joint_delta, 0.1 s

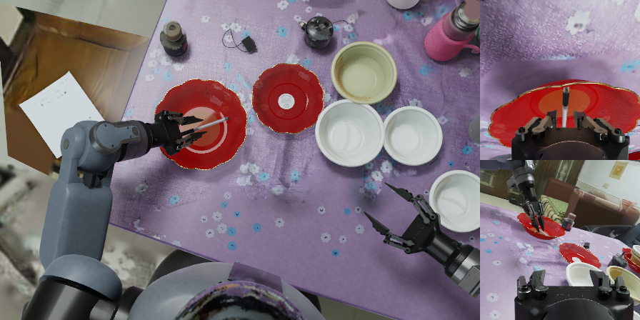R joints -101 37 47 112 22 23 -50, 318 -193 130, 40 85 -34, 89 -27 37, 68. L joints 79 -74 -47 -118 -153 -27 -72, 377 197 18, 49 -50 -72, 78 61 11, 26. Camera 119 24 1186, 18 6 -98, 31 -95 0

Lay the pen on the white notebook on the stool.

R500500500500500500500499 L498500504504501504501474
